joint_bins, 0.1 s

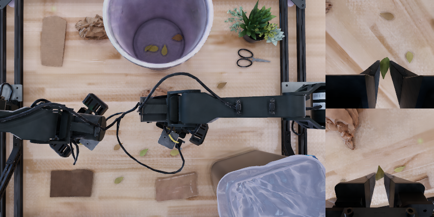R joints 0 113 87 -55 -18 -62, -55 -53 89, -31 16 -94, -44 -90 -1, 14. L joints -7 87 58 -54 5 32, -48 185 89, -10 -13 -99, -77 64 -1, 15. Camera -12 -25 856, 2 -1 -100, -1 -100 1

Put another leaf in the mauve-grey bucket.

129 118 130 126 132 145 0 127 121 137 118 125 121 0
